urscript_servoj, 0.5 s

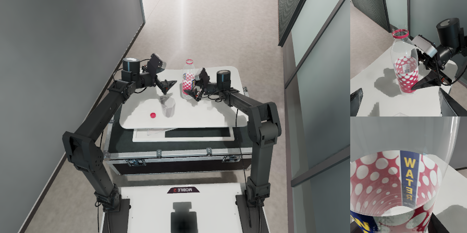R joints 12 117 83 11 -51 -13, 503 -55 169, 39 88 -26, 90 -43 -10, 62. L joints -20 98 94 -19 33 15, 449 42 305, 52 -78 -34, -83 -56 0, 88. Camera -161 13 904, 55 1 -83, -3 -100 -3
servoj([0.2112, 2.0382, 1.4475, 0.1945, -0.8836, -0.2343]) # right
rq_move(74) # right
servoj([-0.3566, 1.7166, 1.6403, -0.3335, 0.5845, 0.2670]) # left
rq_move(0) # left

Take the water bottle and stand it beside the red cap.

servoj([0.2227, 2.0080, 1.4819, 0.2035, -0.9402, -0.2603]) # right
rq_move(94) # right
servoj([-0.3716, 1.7909, 1.7280, -0.3674, 0.6314, 0.2780]) # left
